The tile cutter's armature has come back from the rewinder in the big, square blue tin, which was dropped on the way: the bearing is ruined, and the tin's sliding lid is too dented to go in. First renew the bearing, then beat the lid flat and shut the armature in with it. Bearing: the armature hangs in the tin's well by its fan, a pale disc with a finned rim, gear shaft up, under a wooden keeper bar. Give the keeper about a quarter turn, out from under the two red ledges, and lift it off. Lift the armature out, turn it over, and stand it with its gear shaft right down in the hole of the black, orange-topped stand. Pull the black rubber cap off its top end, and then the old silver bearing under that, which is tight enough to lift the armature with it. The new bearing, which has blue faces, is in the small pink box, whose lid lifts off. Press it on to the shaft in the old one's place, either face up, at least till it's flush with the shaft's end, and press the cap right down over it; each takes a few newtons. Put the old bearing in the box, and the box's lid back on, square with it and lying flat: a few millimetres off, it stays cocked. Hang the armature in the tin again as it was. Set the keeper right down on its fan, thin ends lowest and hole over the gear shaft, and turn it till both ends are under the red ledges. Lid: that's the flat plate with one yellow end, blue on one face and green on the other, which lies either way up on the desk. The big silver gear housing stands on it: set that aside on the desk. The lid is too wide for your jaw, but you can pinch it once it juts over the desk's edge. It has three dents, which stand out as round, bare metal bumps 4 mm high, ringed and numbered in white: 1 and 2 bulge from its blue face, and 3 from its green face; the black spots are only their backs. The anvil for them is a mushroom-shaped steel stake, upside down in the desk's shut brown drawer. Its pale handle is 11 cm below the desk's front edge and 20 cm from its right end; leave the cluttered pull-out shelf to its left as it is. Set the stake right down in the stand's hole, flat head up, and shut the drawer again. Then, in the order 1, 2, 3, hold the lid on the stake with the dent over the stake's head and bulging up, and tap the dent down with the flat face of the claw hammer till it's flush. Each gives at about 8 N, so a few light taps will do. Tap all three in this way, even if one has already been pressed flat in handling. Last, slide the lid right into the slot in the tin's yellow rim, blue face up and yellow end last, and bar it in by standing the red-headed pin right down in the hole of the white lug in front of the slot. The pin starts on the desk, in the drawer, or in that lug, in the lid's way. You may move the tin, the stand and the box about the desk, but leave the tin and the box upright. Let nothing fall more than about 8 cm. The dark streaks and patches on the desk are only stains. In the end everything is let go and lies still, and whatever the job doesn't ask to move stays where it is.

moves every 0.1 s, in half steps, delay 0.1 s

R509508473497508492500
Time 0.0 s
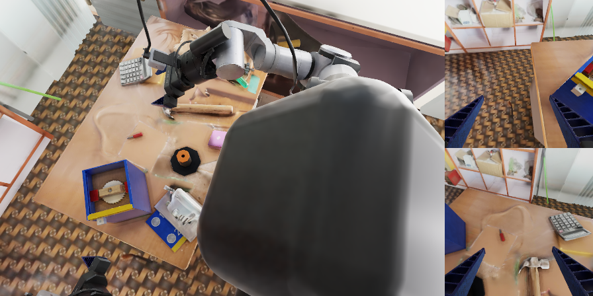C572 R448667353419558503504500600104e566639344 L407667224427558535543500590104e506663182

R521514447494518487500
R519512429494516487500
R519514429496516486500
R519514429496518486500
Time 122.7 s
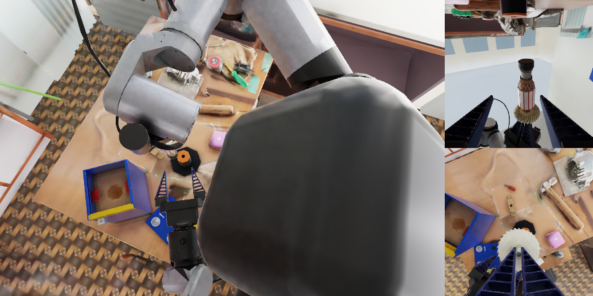C572 R458646306473593525566499575010e505573346 L469676289488500599401499488075e463636172

R459448472500478500492e490468476 L504500462
R452456469501474502492 L501498490
R459468472500478500492
R455478469498478501492
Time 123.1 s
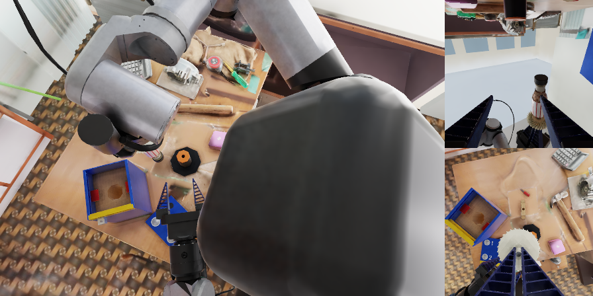C572 R450637300468593520552499586010e502569341 L470676284487500599401499487075e465636166

R447484460498472501492
R458488470498480501492 Le511506491
R458494470498480501492 Le511508491
R446500463500474500492
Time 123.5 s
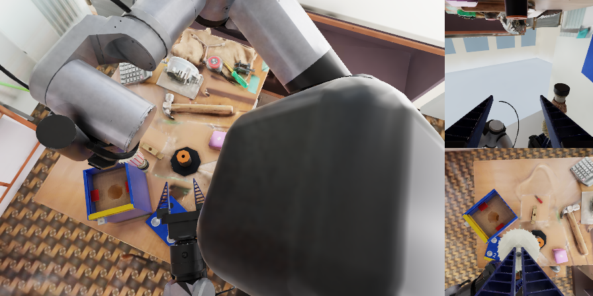C572 R441635294465593514536499593010e498569337 L470676284487500599401500487075e466636166

R455500467500480500492
R456500471500480500492
R448500466500474500492
R458502470497480499492
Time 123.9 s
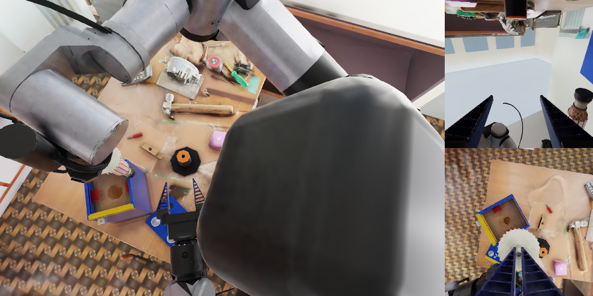C572 R430635286464593508517499599010e493571331 L470676284487500599401500487075e466637166

R464502476497484499492
R465502475498484501492
R468502475498486501492
R475502483500488500492
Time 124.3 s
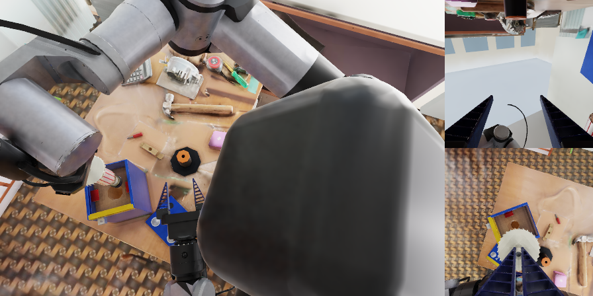C572 R424635281463593503505499600010e489573326 L470676284487500599401500487075e466637165

R478500488500490500492
R486498492
R490504492498498501492
R493508493498496501492
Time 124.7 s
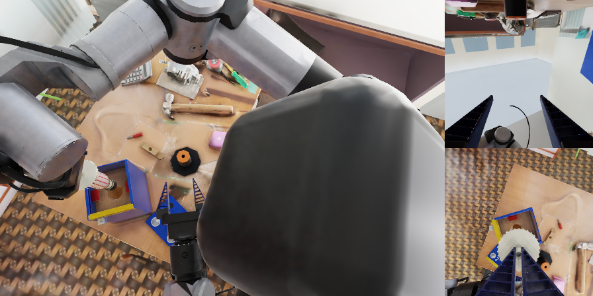C572 R421635279463593501501499600010e488574323 L470676284487500599401500487075e466637165

R491512494
R491512496500496500492
R492512495
R493512497500498500492
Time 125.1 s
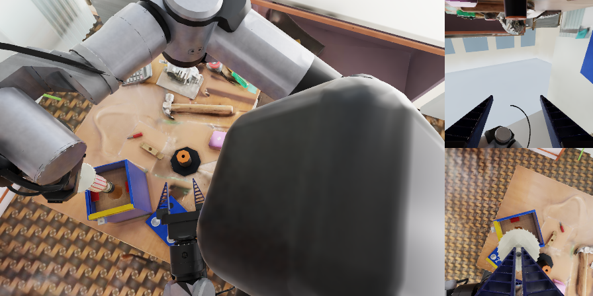C572 R419637278463593500498499600010e487575323 L470676284487500599401500487075e466637165

R496508498
R498504501
hold
hold
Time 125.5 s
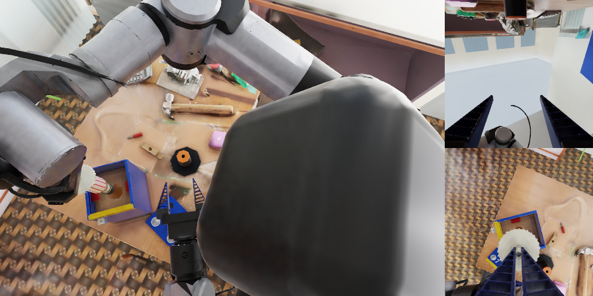C572 R419638278463593500497499600010e487576323 L470676284487500599401500487075e466637165

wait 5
R503530501498500504492
R508560502499500510492
R513556501
R510552496
R499560498
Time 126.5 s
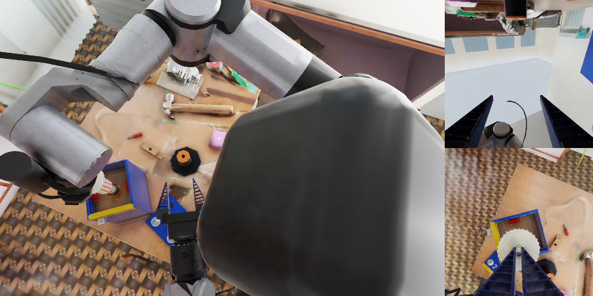C572 R419650278458591499498500600010e487580326 L470676284487500599401500487075e466637165

R505546497
R505536497
R497538495
R502540499e497530502
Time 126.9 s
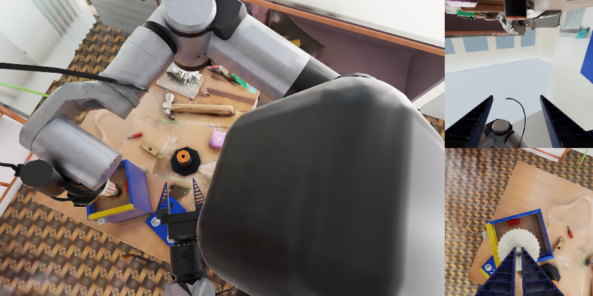C572 R419658278458591499497499600010e487584327 L470676284487500599401500487075e466637165

R503528498e499526503
R500518496
R500520493
R500522496
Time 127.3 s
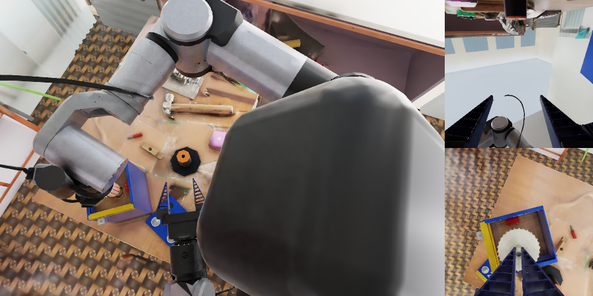C572 R419663278459591499497500600010e486589327 L470676284487500599401500487075e466637165

R500522500
R501534497
R501548497
R504556500
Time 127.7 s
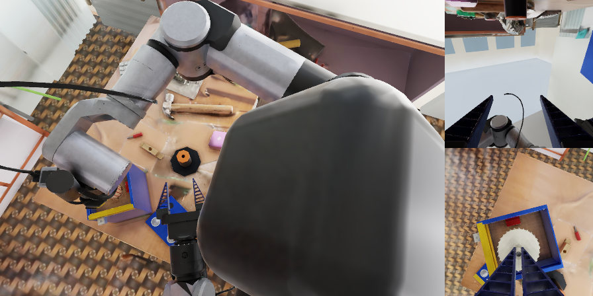C572 R419672278458591499497499600010e486593326 L470676284487500599401500487075e466637165

R503554498
R503554498
R503554498
R502546499e501536497
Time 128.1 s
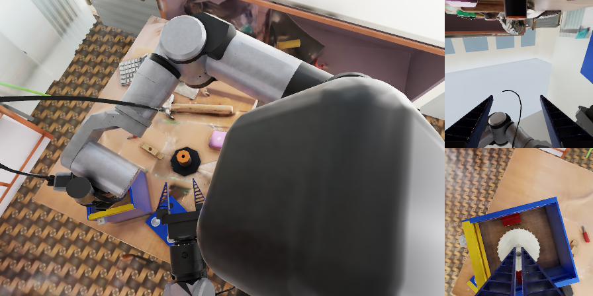C572 R419683278458591499497499600010e486599326 L470676284487500599401500487075e466637165

R499536498e502532496
R498516497498500501522
R499506498498500501522
R505506497499500498516
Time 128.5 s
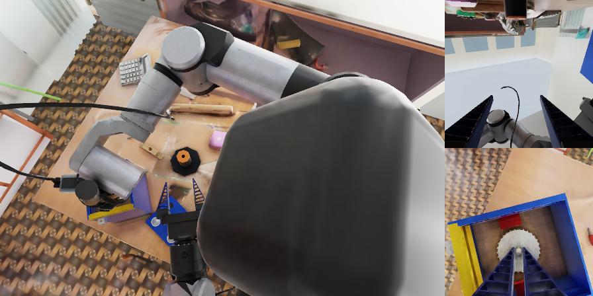C572 R418685278458591499497500600029e486602325 L470676284487500599401500487075e466637165

R503504498
R503504498
R505504497
R505502497
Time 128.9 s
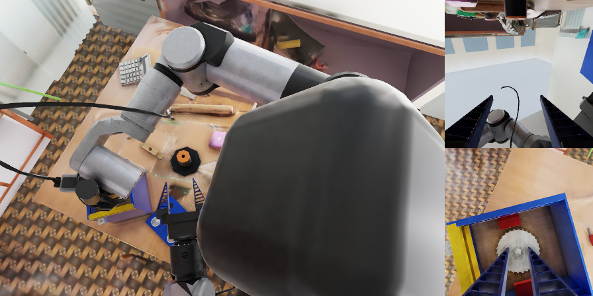C572 R418685278458591499497500600030e486601325 L470676284487500599401500487075e466637165

R503474498
R502446499
R494428499
R497428499
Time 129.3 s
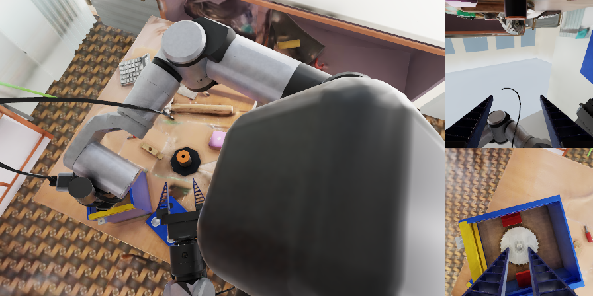C572 R419677278459591499498500600030e486598326 L470676284487500599401500487075e466637165

R497458499
R496486500
hold
hold
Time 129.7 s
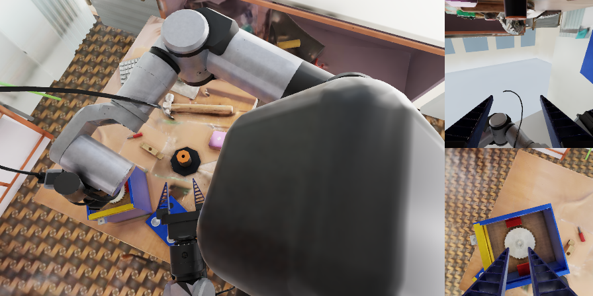C572 R419671278458591498497500600031e488594330 L470676284487500599401500487075e466637165

R509500530500500500506
R518500559500500500506
R524500572
R515500540
R513500539
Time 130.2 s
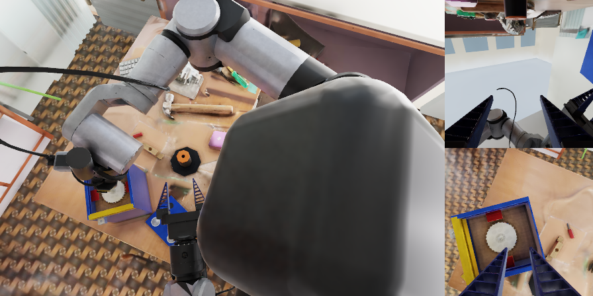C572 R422672289458591499498500600036e492594337 L470676284487500599401500487075e466637165

R518498555
R521500572
R515500540
R515500540e527508528
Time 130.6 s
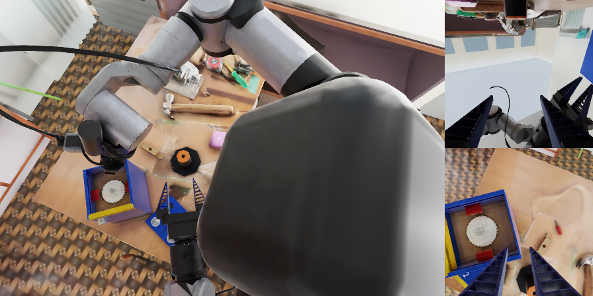C572 R426671301458591499497500600036e500593345 L470676284487500599401500487075e466637165

R518500555e537508536
R520502570
R518514555500508500500
R517528546500514500500
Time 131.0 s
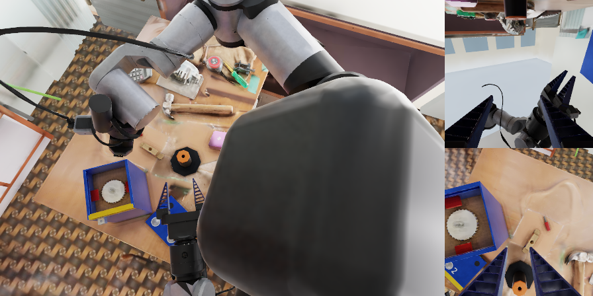C572 R429672312458591500500500600036e505594350 L470676284487500599401500487075e466637165

R515550531500520500500
R511568521502526499500
R510554508501518497500
R508552509499518498500
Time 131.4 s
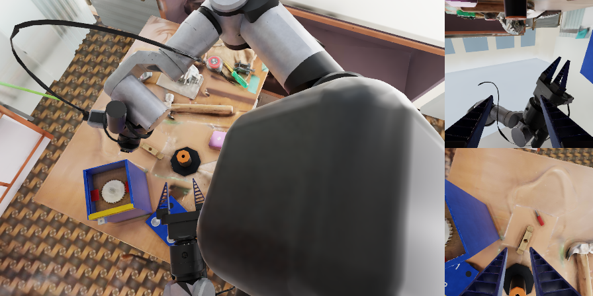C572 R432683316459591506514500599036e506599350 L470676284487500599401500487075e466637165

R506562513500526500500
R511564510502524499500e494548487
R509562511502522499500e496552486
R506562510499524498500
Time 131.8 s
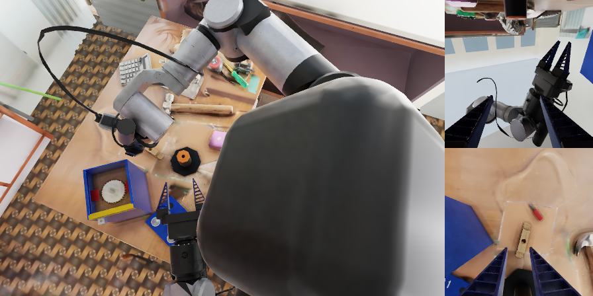C572 R432695319460591514532500595036e505607348 L470676284487500599401500487075e466637165

R506558510499524498500
R504534507500514500500
R506528506502510499500
R503530508503512501500
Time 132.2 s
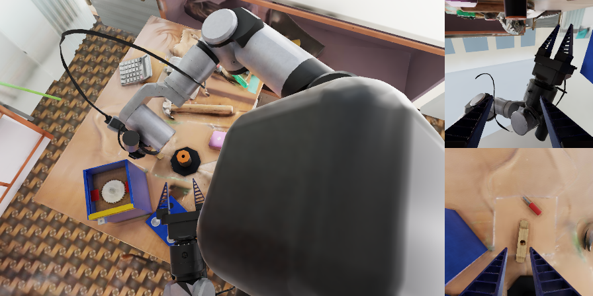C572 R433704320462591519544500590036e504613345 L470676284487500599401500487075e466637165

R506532506500512500500
R506524506500510500500
R503518505500506500500
R502516503502506499500
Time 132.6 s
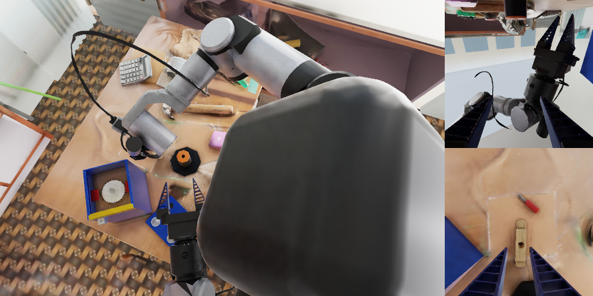C572 R434709321463591521550500587036e504616343 L470676284487500599401500487075e466637165

R500516504502506499500
R502516503500504500500
R503516505500506500500
R502512503
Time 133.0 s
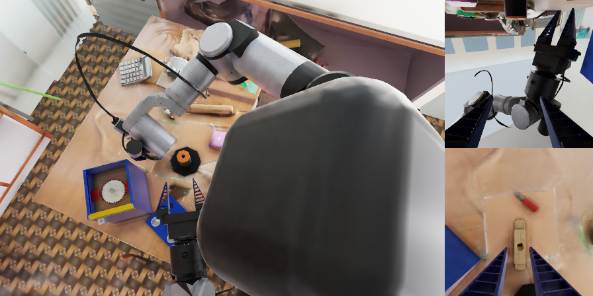C572 R434711321464591522553500585036e503618342 L470676284487500599401500487075e466637165

R501506502
R500504504
R501502502
hold
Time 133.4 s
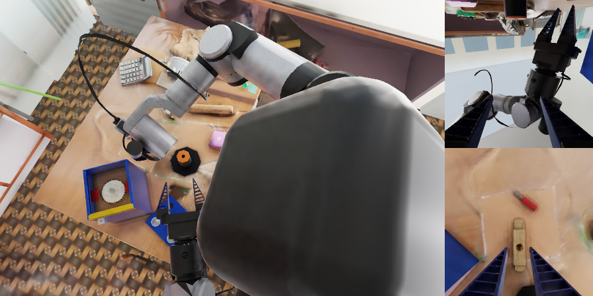C572 R434712321464591522553500585036e503619342 L470676284487500599401500487075e466637165

hold
R500512500
R500522500
R501528502
R502528503
R502528503
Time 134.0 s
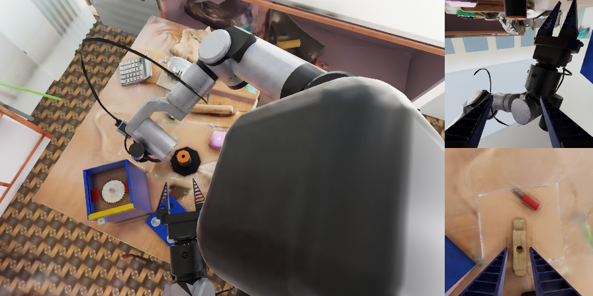C572 R434717321464591522553500585036e503621340 L470676284487500599401500487075e466637165

R501528502
R501516502
R501506502
R499500503500500500465
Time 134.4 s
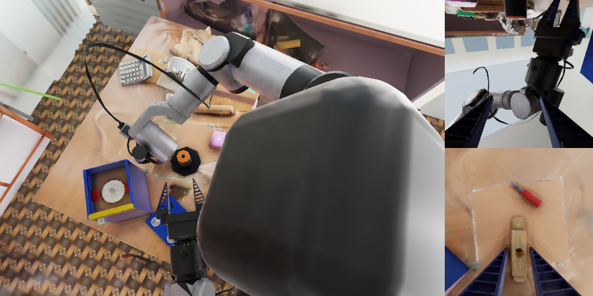C572 R434721321465591522554500584036e503623339 L470676284487500599401500487075e466637165

R498500501500500500465
R500500500500500500480
R500500500500500500482
R500500500500500500482
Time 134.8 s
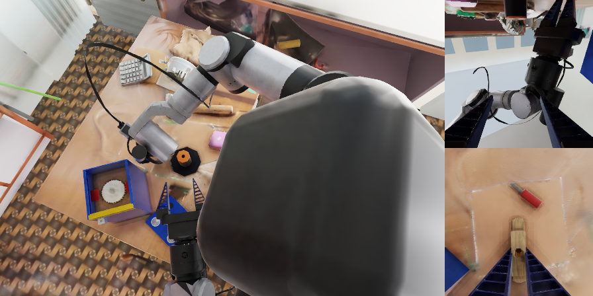C572 R434721321465591522554500584020e503622340 L470676284487500599401500487075e466637165

R500500500500500500482
R500468500
R500438500
R493452500
R495484496
hold
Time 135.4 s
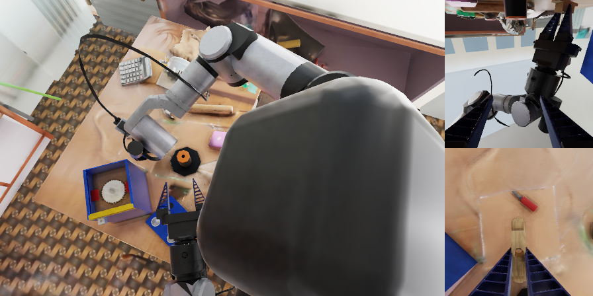C572 R434713321464591522553500585020e503618342 L470676284487500599401500487075e466637165

hold
hold
R498454497
R496408493
R484382489
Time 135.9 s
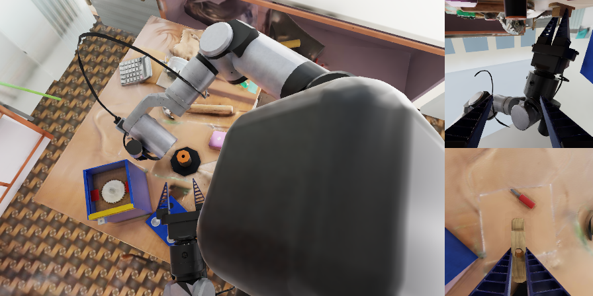C572 R434702321466591523554499584020e503613344 L470676284487500599401500487075e466637165

R488386489
R487386491
R487386491e497462507
R485400483501502502490e491474496
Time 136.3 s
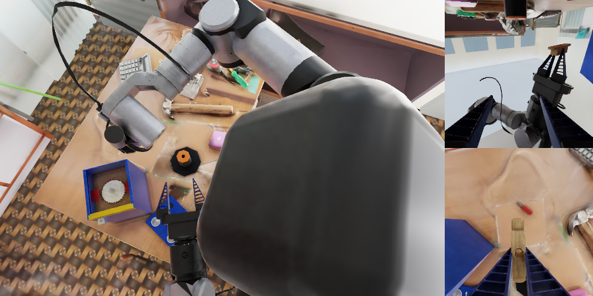C572 R433679319466591523554499584020e501604345 L470676284487500599401500487075e466637165

R487416475499506503490
R482444460499510503490
R478466450499516503490
R477486437500520500490
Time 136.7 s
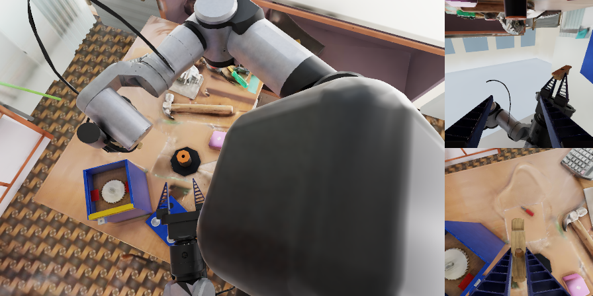C572 R430669310467591526562500578020e495601338 L470676284487500599401500487075e466637165

R476496435500522500490
R477502437500520500490
R477504441501522502490
R477504437501524502490e460486421
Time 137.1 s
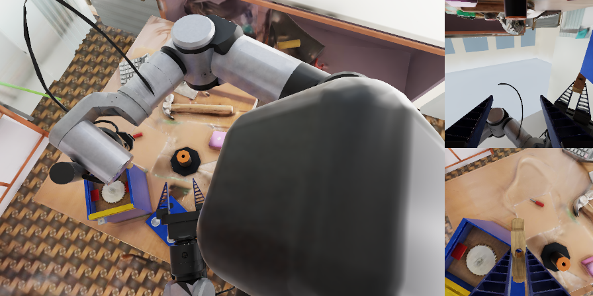C572 R426670298471591530573500569020e487601326 L470676284487500599401500487075e466637165

R479504440502522499490e466482422
R482500464503514501490
R487502472500512500490
R487502472500512500490
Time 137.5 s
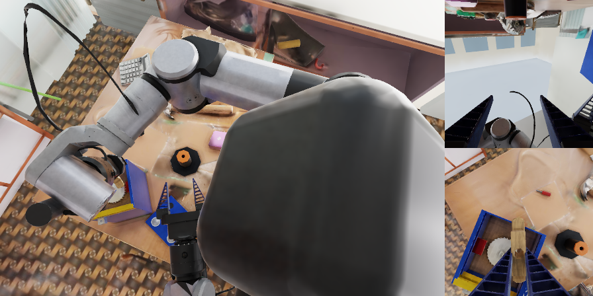C572 R423671289475591534581500559020e481600313 L470676284487500599401500487075e466637165

R488502470500510500490
R491500478500510500490e491482463
R493500481501508502490e493478469
R490498487504506502490
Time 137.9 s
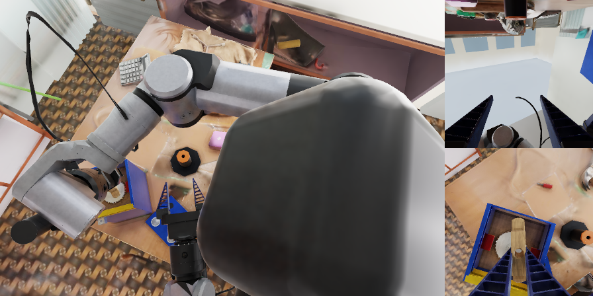C572 R421671283478591535584500554020e480599306 L470676284487500599401500487075e466637165

R495500489
R495500489500504500490
R495500489500506500490
R494500487
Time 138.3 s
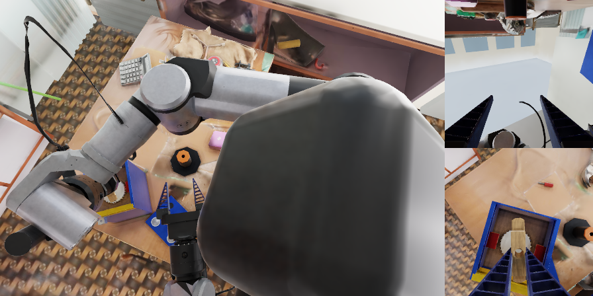C572 R420672280479591537586500551020e479597301 L470676284487500599401500487075e466637165

R495498492500504500490e498484485
R498498497e499484494
R496496505
hold
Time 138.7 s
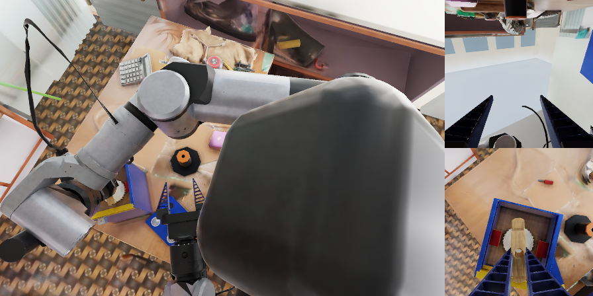C572 R420671279480591537587499550020e479596298 L470676284487500599401500487075e466637165

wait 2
R498520501
R498536501
R503540501
R500522500
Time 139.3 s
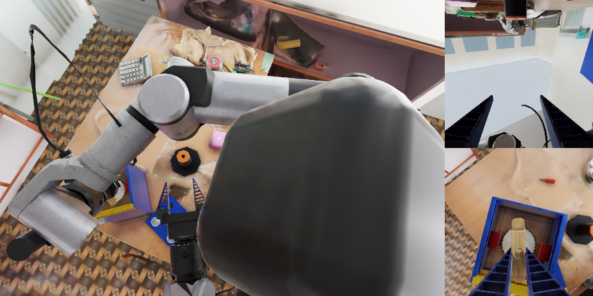C572 R419677279479591537587500550020e479598298 L470676284487500599401500487075e466637165

R500518500
R500520500
R503522501
R500518500
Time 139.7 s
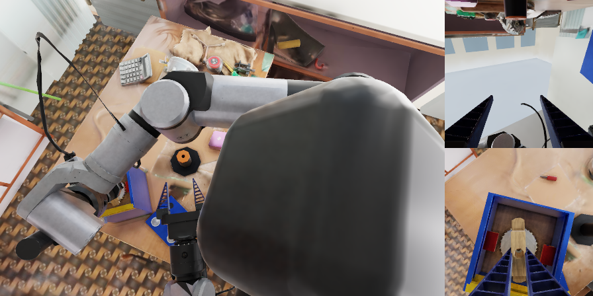C572 R419680279479591537587500550020e479600297 L470676284487500599401500487075e466637165

R500512500
R500510500
R500514500
R500516500
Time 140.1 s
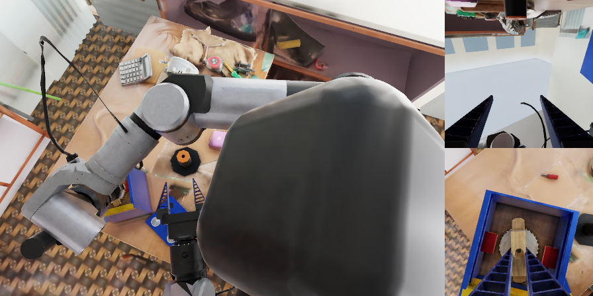C572 R419683279479591537587500549020e479602297 L470676284487500599401500487075e466637165

R501514502
R501506502
hold
hold
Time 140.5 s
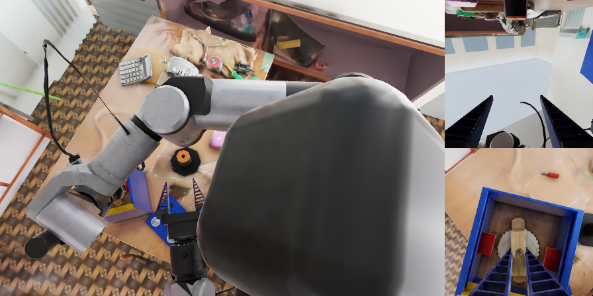C572 R419684279480591537587500549020e479603298 L470676284487500599401500487075e466637165

hold
R499502498500484500490
R499502498500468500490
R500502500500464500490
R502500499500464500490
R502500499500464500490
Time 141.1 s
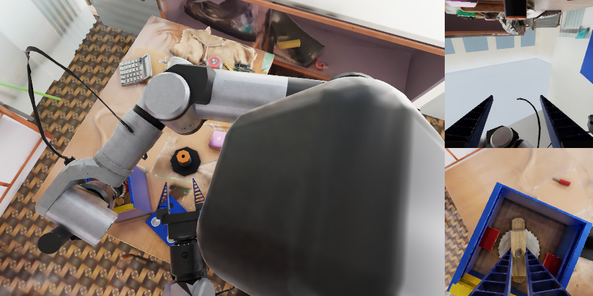C572 R419684279471591531572500569020e480602304 L470676284487500599401500487075e466637165

R502502499500466500490
R502502499500466500490
R500502500499464498490
R500502500499464498490
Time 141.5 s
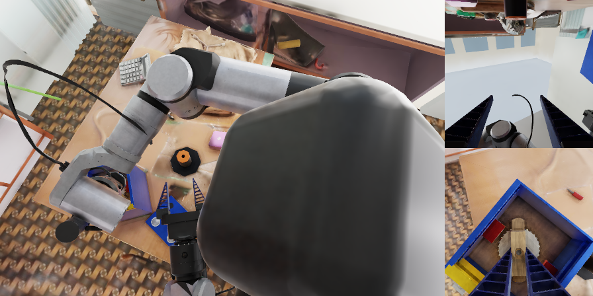C572 R419684279464591522551500586020e481601312 L470676284487500599401500487075e466637165

R502500499500466500490
R502500499500466500490
R502502499500466500490
R501502502500466500490e514508534
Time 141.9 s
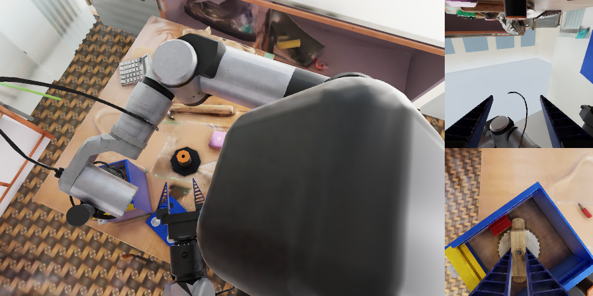C572 R419684278460591512527500596020e483600319 L470676284487500599401500487075e466637165

R501502502500464500490e513510532
R502502499497466499490
R502500499500466500490
R503500501500466500490
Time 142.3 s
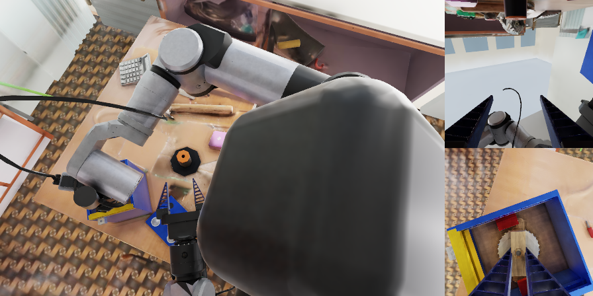C572 R419684278458591501500499600020e486601325 L470676284487500599401500487075e466637165

R502500499499466498490
R501502502499468498490
R500500500500468500490
R501500502498482501518
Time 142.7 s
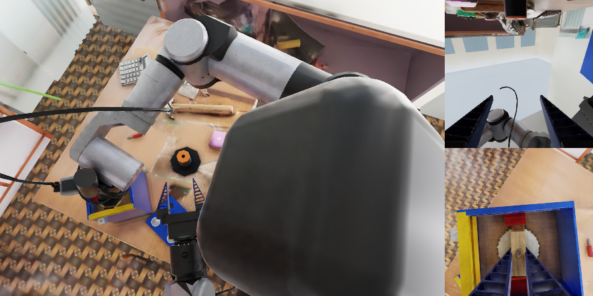C572 R419684278459591490474499596021e488600329 L470676284487500599401500487075e466637165

R501500502497496499518
R500500500500500500514
hold
hold
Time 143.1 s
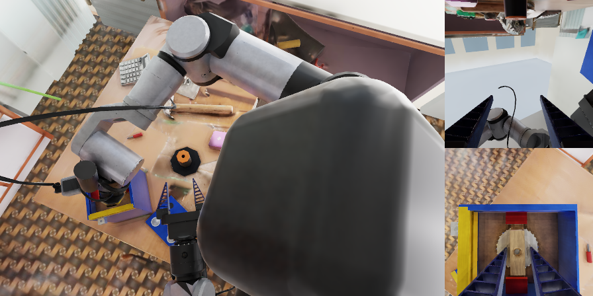C572 R419684278459591489473500596036e488600330 L470676284487500599401500487075e466637165

hold
hold
R500472500
R500446500
R494430499
